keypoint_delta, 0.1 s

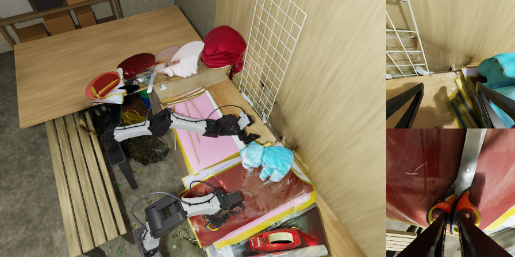R 92 1169 280, -1 100 -1, 63 0 -78, 23. L 315 1083 711, 95 25 20, 23 -10 -97, 97. Camera 1195, 0 83 55, 100 0 0

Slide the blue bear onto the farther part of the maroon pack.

R501499500514500482486500518 L503527491495519487499514498
